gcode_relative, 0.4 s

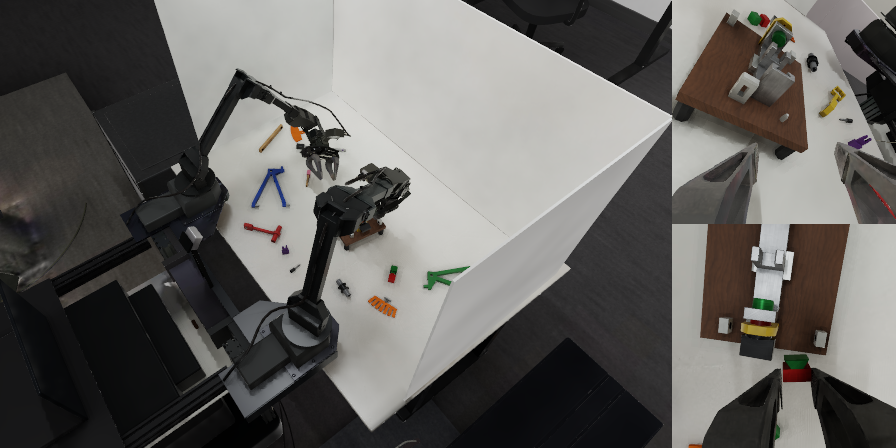R 382 -124 135, -3 26 -97, 100 -2 -3, 19. L 371 121 95, -34 -89 -32, -82 11 56, 55. Camera -222 -696 1231, 36 46 -81, 79 -61 0

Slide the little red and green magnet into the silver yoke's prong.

T1 G91 G1 X-6.7 Y47.7 Z2.4 A0.6 B-0.4 C-3.3 S0.0
T2 G91 G1 X0.0 Y0.0 Z0.0 A0.0 B0.0 C0.0 S55.3
